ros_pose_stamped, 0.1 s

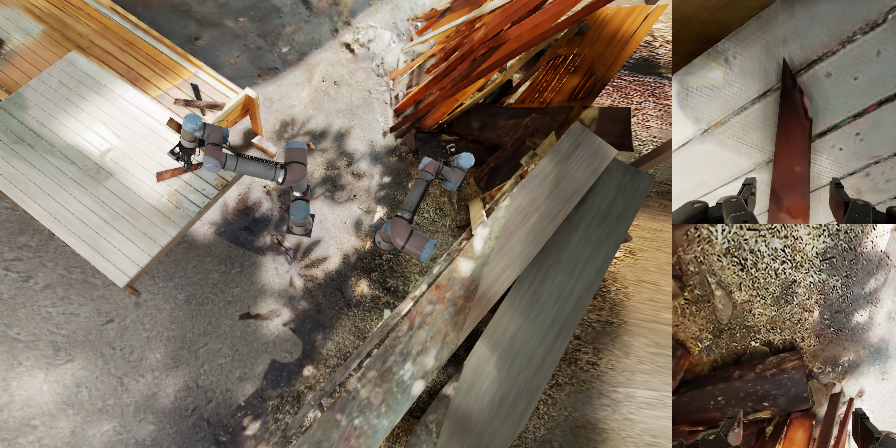R 365 -511 84, 47 -1 -88, 3 100 0, 88. L -17 848 231, -24 34 -91, -86 -50 4, 61. Camera -804 84 1822, 37 -1 -93, 16 -98 8
right_pose: {position: {x: 0.3649, y: -0.5113, z: 0.0845}, orientation: {x: 0.015, y: 0.970, z: -0.004, w: 0.245}}
right_gripper: {position: 0.0876}
left_pose: {position: {x: -0.0168, y: 0.8475, z: 0.2309}, orientation: {x: -0.845, y: 0.490, z: 0.196, w: 0.090}}
left_gripper: {position: 0.0614}

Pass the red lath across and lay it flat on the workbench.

left_pose: {position: {x: -0.0178, y: 0.8485, z: 0.2187}, orientation: {x: -0.844, y: 0.491, z: 0.196, w: 0.091}}
left_gripper: {position: 0.0616}
